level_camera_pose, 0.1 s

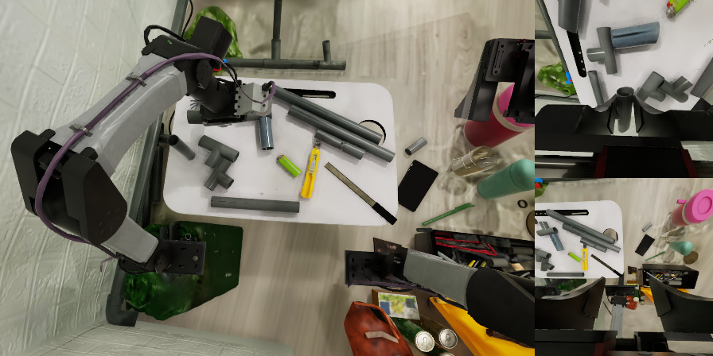R 337 406 197, 3 88 47, 100 0 -6, 87. L -121 619 289, 32 95 3, -5 5 -100, 31. Camera 712, -3 98 22, 100 3 0
R584602299503588547600500494087 L470655322532595503495505400031

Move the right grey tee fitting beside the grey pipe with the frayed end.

L467658323534594499493501400000
